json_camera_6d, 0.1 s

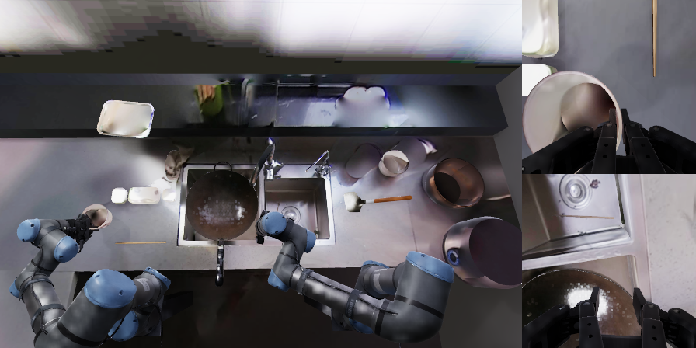R -5 234 1263, -16 24 96, -19 94 -27, 40. L -728 239 1282, 18 16 97, 2 99 -17, 7. Camera 1413, 3 -32 -95
{"right": {"position": [-0.005, 0.234, 1.263], "rotation": [0.968, 0.225, 0.106, -0.191, 0.945, -0.266], "gripper": 0.040}, "left": {"position": [-0.728, 0.239, 1.282], "rotation": [0.984, -0.047, -0.174, 0.018, 0.986, -0.167], "gripper": 0.007}}

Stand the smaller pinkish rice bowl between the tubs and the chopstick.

{"right": {"position": [-0.005, 0.234, 1.263], "rotation": [0.968, 0.227, 0.106, -0.192, 0.945, -0.266], "gripper": 0.040}, "left": {"position": [-0.659, 0.247, 1.286], "rotation": [0.983, -0.047, -0.175, 0.018, 0.986, -0.167], "gripper": 0.000}}
